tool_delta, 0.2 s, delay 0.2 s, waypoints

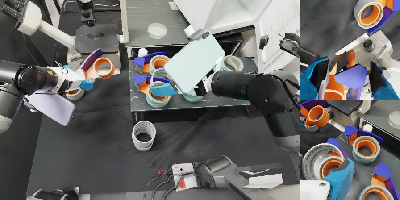R 74 430 299, -49 67 55, 71 -6 70, 86. L -221 521 361, 2 82 57, -88 -26 40, 56. Camera 714, 6 88 47, 100 -7 0

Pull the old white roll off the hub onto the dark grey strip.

R412555423456513539472 L500500500501500501468
